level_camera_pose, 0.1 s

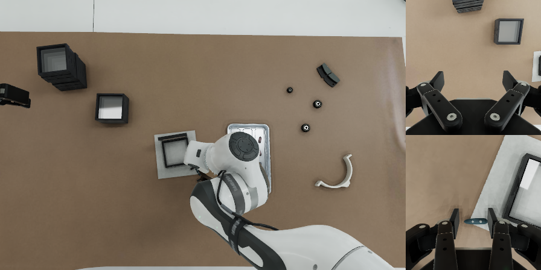R 5 872 5, -29 94 -17, -49 1 87, 40. L -414 571 155, 1 100 3, 100 -1 0, 88. Camera 886, 3 99 15, 100 -3 0
R501718251471594483451501587040 L396643289501600503600499500088

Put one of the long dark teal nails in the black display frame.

R501717252470594483450500587040
